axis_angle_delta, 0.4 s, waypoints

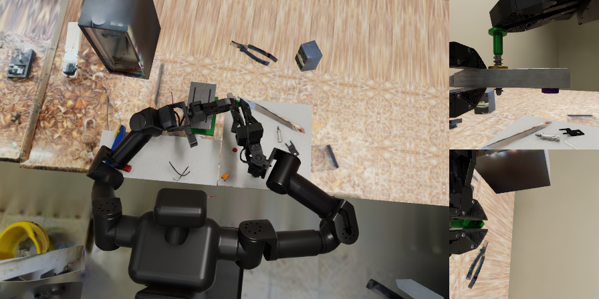R 488 -134 289, 92 34 -21, 33 -94 -7, 13. L 521 -107 203, 39 -92 -5, 0 6 -100, 26. Camera -20 -146 1445, 28 3 -96, 13 -99 0

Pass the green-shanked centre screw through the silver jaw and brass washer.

right position: -0.1 0.0 -1.3; rotation: -0.31 0.95 0.03 0.7; gripper: 0.0
left position: -0.1 -0.1 0.1; rotation: 0.28 -0.17 -0.95 1.0; gripper: 0.0
